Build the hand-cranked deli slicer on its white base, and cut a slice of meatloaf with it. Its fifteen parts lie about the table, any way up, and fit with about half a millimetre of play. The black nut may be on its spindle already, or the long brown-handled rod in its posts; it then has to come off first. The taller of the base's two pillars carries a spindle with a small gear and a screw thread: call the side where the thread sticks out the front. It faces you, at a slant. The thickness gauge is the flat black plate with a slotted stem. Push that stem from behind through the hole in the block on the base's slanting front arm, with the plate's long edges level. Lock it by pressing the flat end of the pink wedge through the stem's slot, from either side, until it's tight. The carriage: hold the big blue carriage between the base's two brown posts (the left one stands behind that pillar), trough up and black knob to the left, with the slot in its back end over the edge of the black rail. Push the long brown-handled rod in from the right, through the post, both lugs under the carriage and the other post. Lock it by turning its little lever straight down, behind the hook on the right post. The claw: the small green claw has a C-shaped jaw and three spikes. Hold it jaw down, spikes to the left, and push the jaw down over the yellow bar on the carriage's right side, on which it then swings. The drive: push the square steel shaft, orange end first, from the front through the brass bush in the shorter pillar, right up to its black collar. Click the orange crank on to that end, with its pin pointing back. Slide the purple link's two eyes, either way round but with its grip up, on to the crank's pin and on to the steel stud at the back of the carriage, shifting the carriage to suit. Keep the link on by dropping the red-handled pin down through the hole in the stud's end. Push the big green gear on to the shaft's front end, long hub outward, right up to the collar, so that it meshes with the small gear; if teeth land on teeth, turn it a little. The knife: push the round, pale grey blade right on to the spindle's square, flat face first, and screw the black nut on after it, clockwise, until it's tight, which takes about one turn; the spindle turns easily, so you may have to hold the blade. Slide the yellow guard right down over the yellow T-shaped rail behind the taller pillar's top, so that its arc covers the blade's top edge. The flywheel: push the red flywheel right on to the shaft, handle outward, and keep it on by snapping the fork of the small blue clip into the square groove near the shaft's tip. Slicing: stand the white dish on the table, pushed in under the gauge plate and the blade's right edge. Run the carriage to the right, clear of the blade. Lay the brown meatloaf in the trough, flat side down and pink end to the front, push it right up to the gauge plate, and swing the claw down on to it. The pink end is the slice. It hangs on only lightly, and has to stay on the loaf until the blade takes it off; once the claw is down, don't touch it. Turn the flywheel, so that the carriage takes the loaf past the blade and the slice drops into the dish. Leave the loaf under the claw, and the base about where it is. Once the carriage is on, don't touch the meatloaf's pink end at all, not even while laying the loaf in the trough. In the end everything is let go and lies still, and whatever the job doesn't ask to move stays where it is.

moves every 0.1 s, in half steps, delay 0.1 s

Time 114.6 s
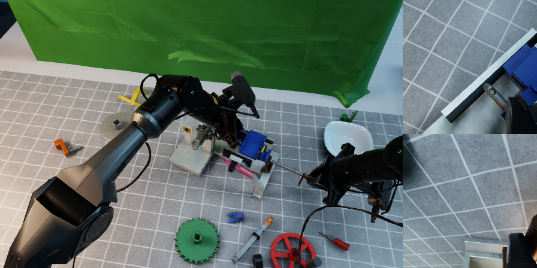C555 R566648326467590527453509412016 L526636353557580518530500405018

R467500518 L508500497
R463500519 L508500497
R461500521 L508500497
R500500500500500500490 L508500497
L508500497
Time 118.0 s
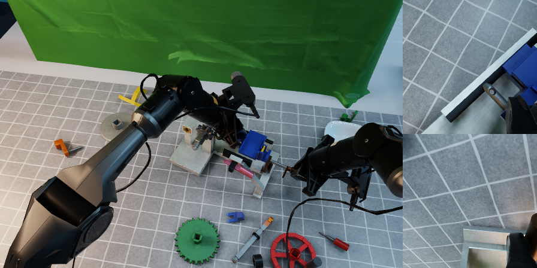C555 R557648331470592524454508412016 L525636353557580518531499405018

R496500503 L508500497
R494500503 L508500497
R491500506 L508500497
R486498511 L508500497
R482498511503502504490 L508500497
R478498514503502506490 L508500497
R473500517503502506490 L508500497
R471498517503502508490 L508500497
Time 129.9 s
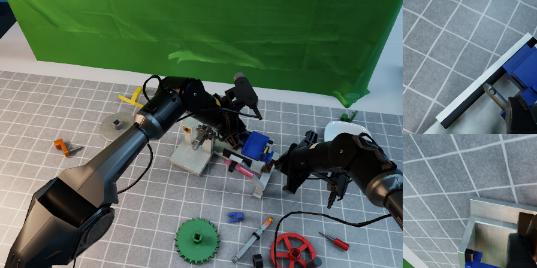C555 R549648336477587544456531416016 L527636352558579518530500405018

R494496511554502474500 L494500503
R492494512554500474500 L496500503
R493494509549502477500 L496500503
R495494509543502480500 L494500503
R497494509537502479500 L494500503
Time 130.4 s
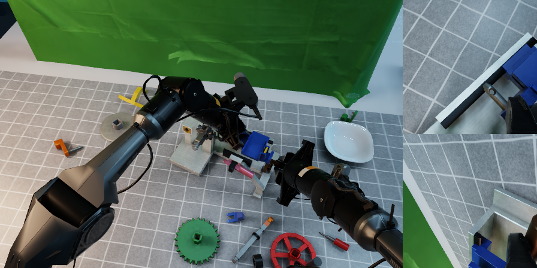C555 R549648336489571570463563431016 L527636352558579518530500405018

R495494509533504482500 L496500503
R495494509530502485500 L496500503
R495494509528502487500 L494500503
R495494509519500493500 L496500503
R495494509513500496500 L496500503
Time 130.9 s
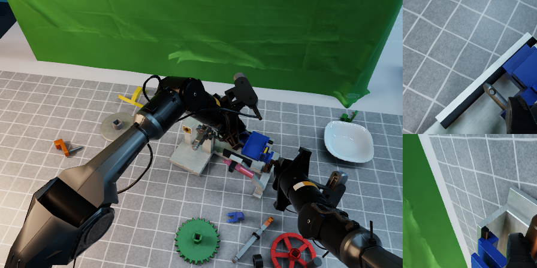C555 R549647336497559581469576443016 L527636352558579518530500405018

R495494509508500499500 L496500503
R495494509506500499500 L496500503
R495494509506500499500 L494500503
R495494509506500499500 L496500503
R495494509506500499500 L496500503
R495494509506500499500 L496500503
R495496507504500501514 L498500502500500500514
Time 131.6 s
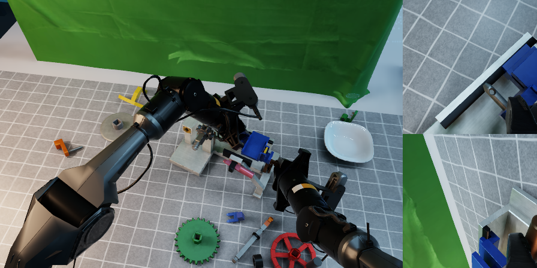C555 R549647336497558581469577444016 L527636352558579518530500405018

R495500505500500502514 L500500500500500500509
R497498507500502502509 L500500500500500500507
R505492507 L493504497
R509472484504504501500 L470482491499502506500
R514452461507504503500 L449458485499502508500
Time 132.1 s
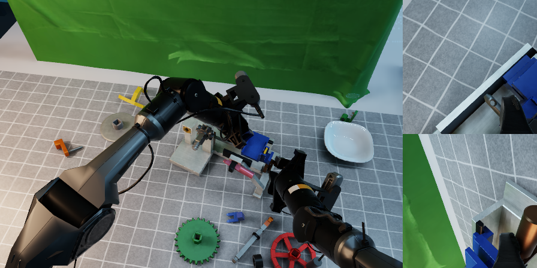C555 R546648336495559580469576442030 L529635352560577519531500405027

R517410481517510517500 L429422488510500510500
R520380513526516532500 L414396497523498514500
R522364545531514535500 L403388501532496519500
R525356563534510531500 L399390503536494522500
R528396580521492492500 L397394502539492524500
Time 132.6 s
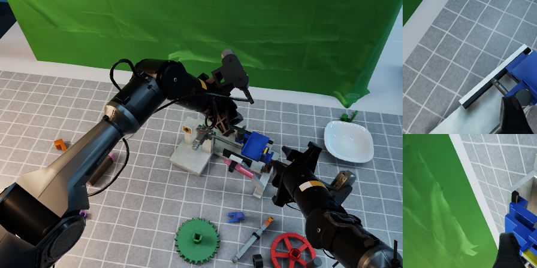C555 R546632336491550586456576452030 L519616351559575530534512407027

R532440590509478458500 L395396502539490524500
R542490590496470428500 L394398496539490524500
R553524584489468415500 L391398493539488524500
R570538577484470407500 L390400487539488524500
R584540573484472407500 L389402483539486524500
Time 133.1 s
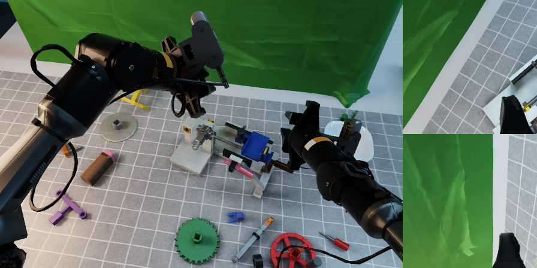C555 R551626353491553585491584447030 L503592351550568554537539416027

R601538570482474406500 L388404477537486524500
R615534565482478406500 L388406473536484522500
R628530559480480406500 L382414464534482518500
R639526555478482406500 L379422456531478515500
R648518547474484407500 L382470441512472498500
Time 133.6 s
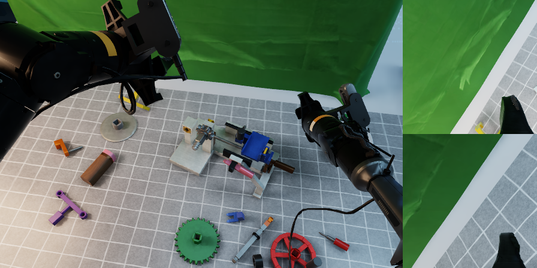C555 R571638366516565574556556439030 L483568343539552576541564435027

R655512540472486409500 L386514429495466481500
R649504529473490417500 L397560421480462467500
R644498522474494423500 L405582419475462460500
R609506520483498448500 L415594419472462458500
R579516521491500469500 L419600421474464456500
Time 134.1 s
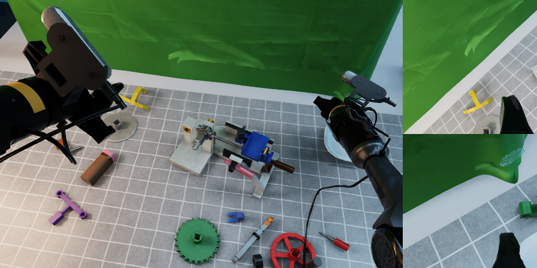C555 R595642372542564564578510439030 L466574329534550579565549442027

R545510516500500486500 L427604421474464458500
R528498511503500493500 L432608423474464458500
R521486506 L439604429477466463500
R519478507506500499500 L442600437480468467500
R519478505506502499500 L453582449483474474500
